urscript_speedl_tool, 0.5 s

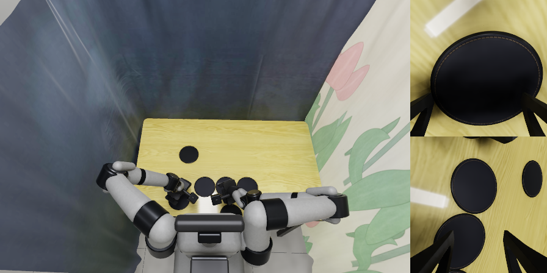R 60 1133 376, -51 77 40, -24 -57 79, 51. L -154 1232 377, -6 99 -8, -55 -10 -83, 90. Camera 1249, -1 86 51, 100 1 0

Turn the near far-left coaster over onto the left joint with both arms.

speedl(in_tool([0.000, 0.000, 0.000, 0.00, 0.00, 0.00]), a=5) # right
rq_move(112) # right
speedl(in_tool([-0.002, 0.015, 0.001, 0.00, 0.00, 0.00]), a=5) # left
rq_move(2) # left
